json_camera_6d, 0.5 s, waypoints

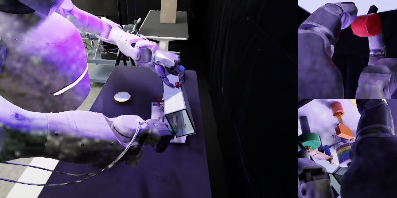R 19 150 658, 2 58 82, -97 22 -13, 78, tips -59 -48 196, -59 -144 202, -27 -77 97, -7 -80 92, 12 -87 82. L 119 -57 762, 34 94 8, 91 -31 -28, 20, tips -46 77 188, -44 111 193, -27 81 97, -7 82 90, 12 88 79. Camera 653, 0 -78 -63
{"right": {"position": [0.019, 0.150, 0.658], "rotation": [0.249, 0.788, -0.564, -0.968, 0.215, -0.126], "gripper": 0.078, "thumb": [-0.059, -0.048, 0.196], "index": [-0.059, -0.144, 0.202], "middle": [-0.027, -0.077, 0.097], "ring": [-0.007, -0.080, 0.092], "little": [0.012, -0.087, 0.082]}, "left": {"position": [0.119, -0.057, 0.762], "rotation": [0.242, -0.168, 0.956, 0.908, -0.308, -0.284], "gripper": 0.020, "thumb": [-0.046, 0.077, 0.188], "index": [-0.044, 0.111, 0.193], "middle": [-0.027, 0.081, 0.097], "ring": [-0.007, 0.082, 0.090], "little": [0.012, 0.088, 0.079]}}

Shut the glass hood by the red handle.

{"right": {"position": [0.019, 0.151, 0.659], "rotation": [0.248, 0.788, -0.563, -0.968, 0.215, -0.126], "gripper": 0.080, "thumb": [-0.059, -0.049, 0.196], "index": [-0.058, -0.143, 0.202], "middle": [-0.027, -0.077, 0.097], "ring": [-0.007, -0.080, 0.092], "little": [0.012, -0.087, 0.082]}, "left": {"position": [0.034, -0.017, 0.800], "rotation": [0.442, -0.143, 0.885, 0.730, -0.516, -0.448], "gripper": 0.019, "thumb": [-0.046, 0.077, 0.188], "index": [-0.044, 0.111, 0.193], "middle": [-0.027, 0.081, 0.097], "ring": [-0.007, 0.082, 0.090], "little": [0.012, 0.088, 0.079]}}
